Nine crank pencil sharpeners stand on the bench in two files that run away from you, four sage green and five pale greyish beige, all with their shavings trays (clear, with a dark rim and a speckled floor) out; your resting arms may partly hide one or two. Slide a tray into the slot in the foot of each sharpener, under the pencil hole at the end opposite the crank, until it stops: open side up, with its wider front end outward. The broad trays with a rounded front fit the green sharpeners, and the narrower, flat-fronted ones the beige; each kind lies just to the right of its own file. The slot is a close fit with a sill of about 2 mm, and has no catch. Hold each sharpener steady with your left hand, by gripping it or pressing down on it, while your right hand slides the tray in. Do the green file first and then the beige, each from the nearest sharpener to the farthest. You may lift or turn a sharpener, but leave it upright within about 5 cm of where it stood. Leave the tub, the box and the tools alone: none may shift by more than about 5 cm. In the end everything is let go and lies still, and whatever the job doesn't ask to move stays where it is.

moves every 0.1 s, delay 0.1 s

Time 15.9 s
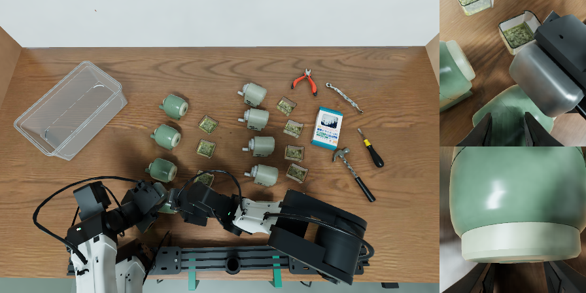C570 R467697271429569512518501598037 L458678274552572545565501424025

L491521486490497507500
R510495499 L493521486489498507500
R520490498 L494521485489499507500
R527480498499502499540 L495501500499499504500
R530471498499504498540 L496481515509500501500
R520450501501505500524 L494481512504497501500
R512436500502505501506 L493482508499495501500
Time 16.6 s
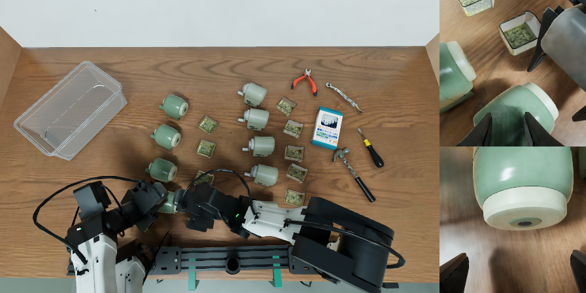C570 R474690268432572512519502598079 L457677275552572547565503424025

R516433510502504501500 L495477506493491497493
R519431521503504501500 L496473506489488495493
R526460537502504498500 L495468509484483492500
R530487550501505496500 L493468510480478490500
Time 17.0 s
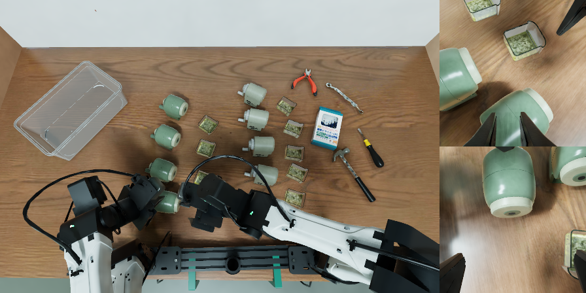C570 R481674272437576515526502597082 L457672275552573544569494428019

R531526543498505493500 L491469511475473488500
R530553528495505492500 L491470512471469487500
R520559508495502493500 L490472515468465487500
R517560493494501493500 L490474516466462488500
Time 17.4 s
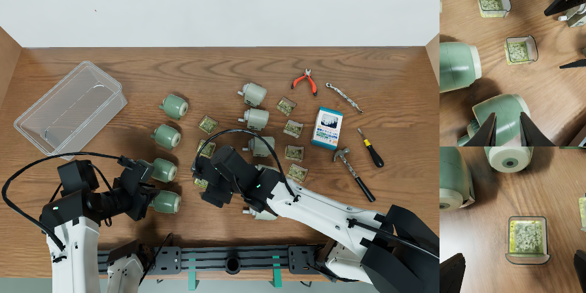C570 R489682287444580521537501593082 L456662278553578534582464456019

R509538491497499497500 L489477518464460489500
R505518495500499500500 L489480519462458490500
R505498500502499503500 L489484521462457493500
R507489502503499505500 L489487522461456495500
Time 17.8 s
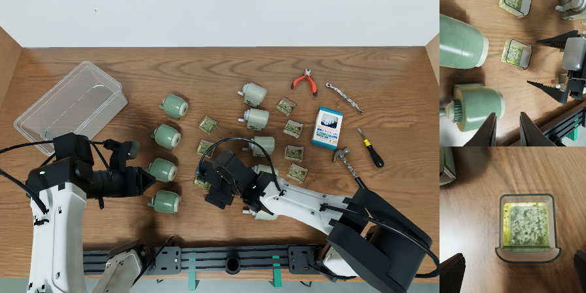C570 R490689287444580521537501593082 L454657284553583520583445506019

R509491500502499504500 L490492522461456497500
R507492499502498504500 L490496523462456500500
R506497497501498502500 L491501523464457502500
R506500496 L491504523465459504500
